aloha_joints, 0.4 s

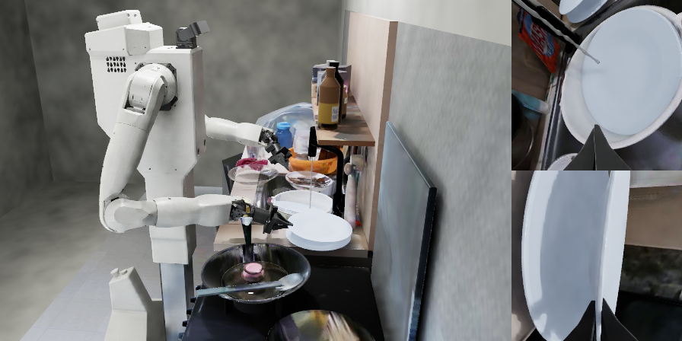R joints 14 -31 27 108 65 -30 7, 506 -175 217, 95 5 -30, 30 1 95, 4. L joints -17 46 1 -104 -8 -25 46, 473 291 277, 46 -76 -45, -76 -7 -65, 0. Camera 548 -1750 1010, -10 93 -34, 99 11 0
[-0.303, 0.796, 0.014, -1.815, -0.141, -0.436, 0.803, 0.00, 0.242, -0.545, 0.477, 1.890, 1.134, -0.525, 0.115, 0.04]

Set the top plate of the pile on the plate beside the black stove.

[-0.303, 0.796, 0.014, -1.815, -0.141, -0.437, 0.803, 0.00, 0.233, -0.518, 0.494, 1.818, 1.130, -0.505, 0.063, 0.00]
